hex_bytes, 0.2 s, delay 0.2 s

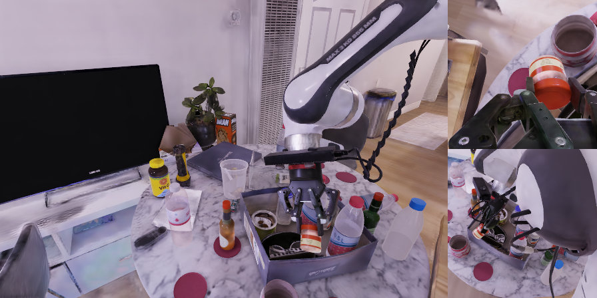R 189 393 355, 0 79 -61, -79 37 49, 42. Camera 600, -1 46 89, 100 2 0

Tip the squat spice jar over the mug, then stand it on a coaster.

88D8C79439929E06A7FA5
